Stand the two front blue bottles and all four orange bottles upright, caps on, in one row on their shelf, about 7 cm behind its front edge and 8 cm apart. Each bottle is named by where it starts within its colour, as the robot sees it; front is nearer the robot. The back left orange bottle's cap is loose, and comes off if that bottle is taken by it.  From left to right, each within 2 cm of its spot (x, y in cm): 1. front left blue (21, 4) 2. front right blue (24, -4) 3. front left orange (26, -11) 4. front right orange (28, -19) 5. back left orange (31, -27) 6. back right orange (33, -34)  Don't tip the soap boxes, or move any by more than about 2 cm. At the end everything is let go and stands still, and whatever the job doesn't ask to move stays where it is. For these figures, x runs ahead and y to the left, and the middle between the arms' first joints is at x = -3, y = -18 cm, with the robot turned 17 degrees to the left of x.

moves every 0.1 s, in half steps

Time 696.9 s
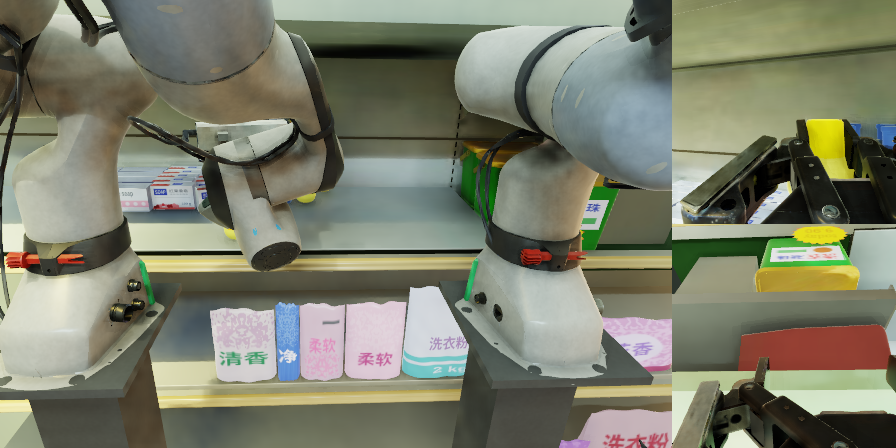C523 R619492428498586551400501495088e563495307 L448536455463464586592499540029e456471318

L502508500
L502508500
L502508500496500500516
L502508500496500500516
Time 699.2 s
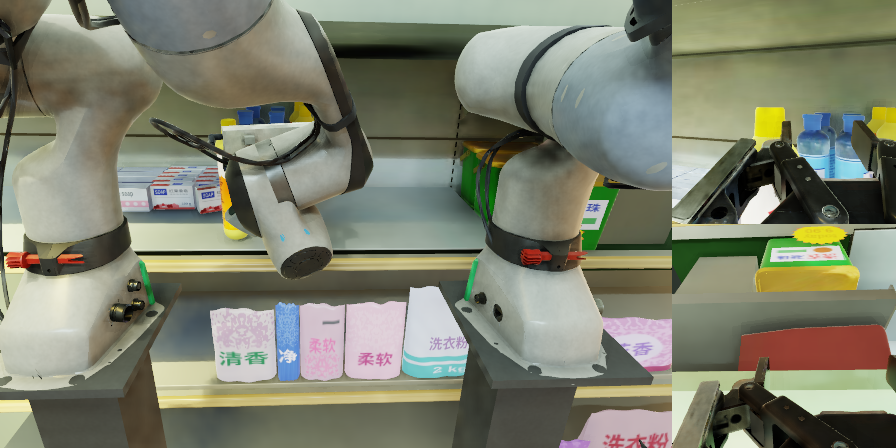C523 R619492428498586551400501495088e563495307 L462538451465470589593497536054e455467319

L557484586494498504515
L550480599496496504509
L546474597500496506509
L542472603502498506500
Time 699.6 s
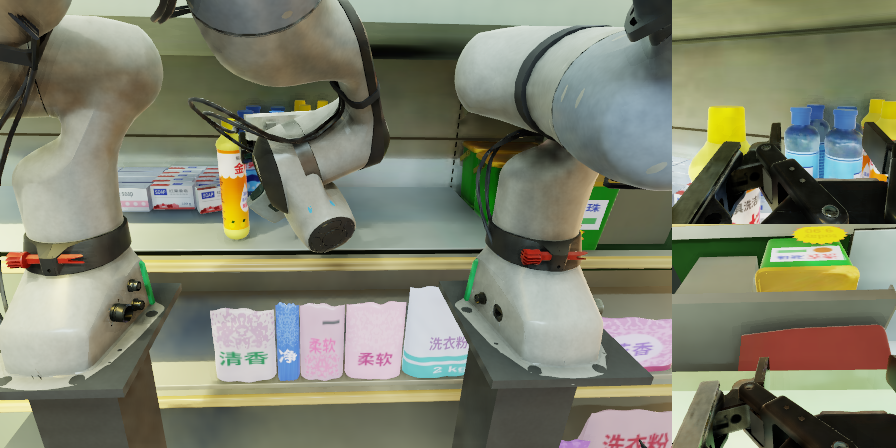C523 R619492428498586551400501495088e563495307 L465538463460475588592496540066e463467326

L542470603503500508500
L540470601503502510500
L537470576505504512500
L532474568505506512500
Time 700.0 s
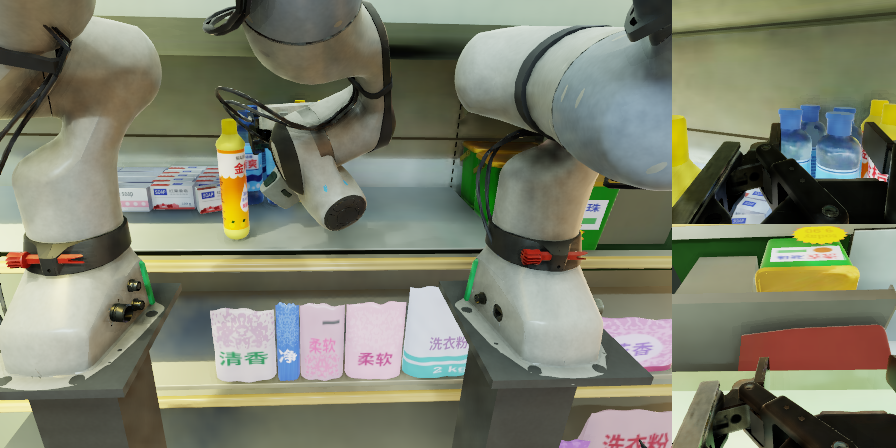C523 R619492428498586551400501495088e563495307 L466537475457477587590496543066e471470332

L530476560505508512500
L529476556505510510500
L527476554507508510500e530560496
L527476548507508508500e526556496
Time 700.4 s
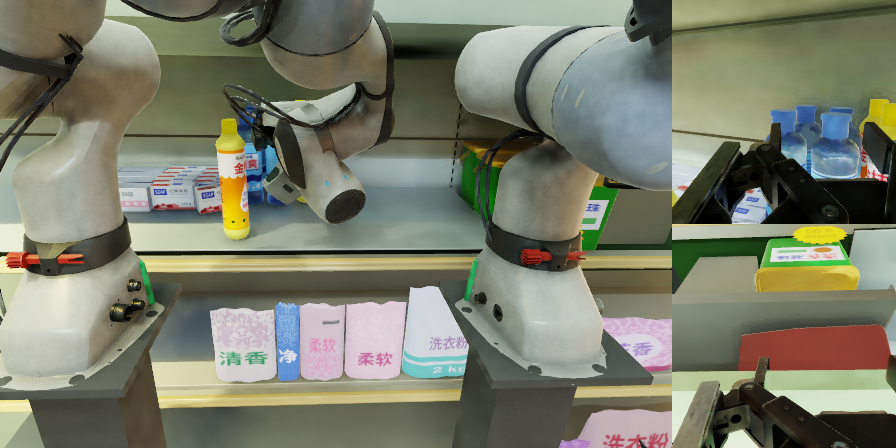C523 R619492428498586551400501495088e563495307 L466537480457477588590497543066e475473334

L527476544507510508500
L525476542507512508500
L524478540507512508500
L522478537507510508500
